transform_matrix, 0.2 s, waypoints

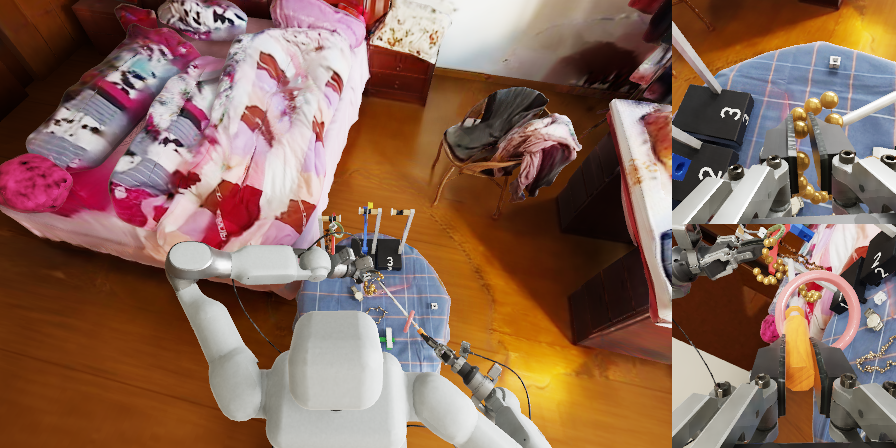R 223 -286 231, 68 73 -5, 33 -37 -87, 17. L 425 -129 284, 22 -67 -71, -97 -26 -6, 9. Camera -100 -13 1442, 53 2 -84, 2 -100 -1
right matrix: 0.654 0.335 0.678 0.223 -0.569 -0.372 0.733 -0.286 0.498 -0.866 -0.053 0.231; gripper: 0.017
left matrix: 0.145 -0.965 0.218 0.425 -0.699 -0.256 -0.668 -0.129 0.701 -0.056 -0.711 0.284; gripper: 0.009

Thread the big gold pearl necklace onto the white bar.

right matrix: 0.682 0.354 0.639 0.229 -0.535 -0.354 0.767 -0.285 0.498 -0.866 -0.052 0.231; gripper: 0.000
left matrix: 0.053 -0.990 0.129 0.428 -0.711 -0.128 -0.691 -0.116 0.701 -0.056 -0.711 0.285; gripper: 0.000
